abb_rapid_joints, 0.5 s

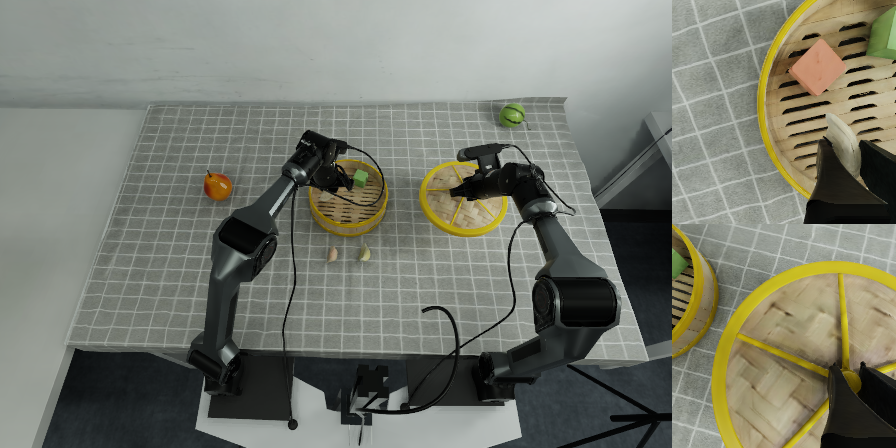R joints 0 93 -72 10 44 -19, 406 -265 161, 47 13 -88, 26 -97 0, 15. L joints -27 124 -113 2 70 -10, 441 78 103, 18 -7 -98, -31 -95 1, 22. Camera -114 32 942, 47 2 -88, 3 -100 -1
T_ROB_R: MoveAbsJ [-0.2,93.0,-71.6,10.3,44.4,-19.1], vmax, fine, tool0;
T_ROB_R: g_MoveTo 14.6;
T_ROB_L: MoveAbsJ [-26.7,124.3,-113.1,1.6,70.4,-10.1], vmax, fine, tool0;
T_ROB_L: g_MoveTo 21.6;

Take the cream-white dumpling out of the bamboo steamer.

T_ROB_R: g_MoveTo 0.0;
T_ROB_L: MoveAbsJ [-26.7,124.2,-113.4,1.8,71.6,-10.1], vmax, fine, tool0;
T_ROB_L: g_MoveTo 0.0;
